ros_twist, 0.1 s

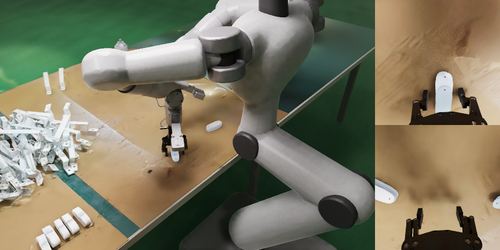R 357 81 40, 0 -1 -100, -79 62 0, 61. L 239 171 13, 0 0 -100, 61 79 0, 55. Camera -499 892 876, 55 -59 -58, -73 -68 0

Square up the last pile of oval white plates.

right_twist: {linear: {x: 0.000, y: 0.000, z: 0.000}, angular: {x: 0.00, y: 0.00, z: 0.00}}
right_gripper: {position: 0.062}
left_twist: {linear: {x: 0.020, y: -0.022, z: 0.001}, angular: {x: -0.03, y: -0.01, z: 0.00}}
left_gripper: {position: 0.062}
